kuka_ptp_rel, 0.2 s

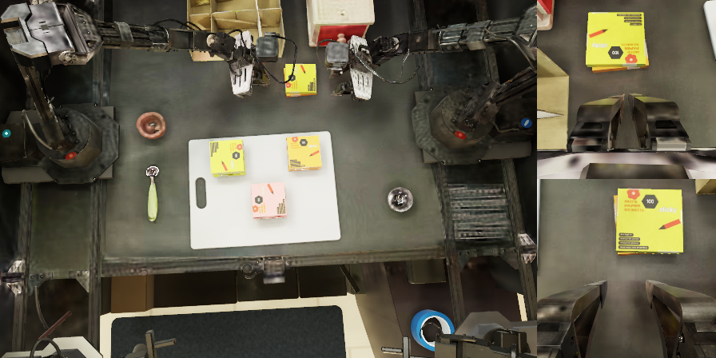R joints -33 -7 57 51 19 -76, 119 -177 38, 2 51 -86, 100 -3 0, 40. L joints 23 19 22 -50 21 69, 141 -6 36, -5 -60 -80, -100 7 2, 4. Camera -312 13 1002, 20 -1 -98, -5 -100 0

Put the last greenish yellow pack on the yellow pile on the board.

R: PTP_REL {A1 -1.26, A2 1.56, A3 -0.66, A4 2.67, A5 0.11, A6 -3.81}
R: GRIP(39.9)
L: PTP_REL {A1 0.60, A2 1.42, A3 -0.94, A4 -1.17, A5 0.05, A6 1.71}
L: GRIP(3.2)
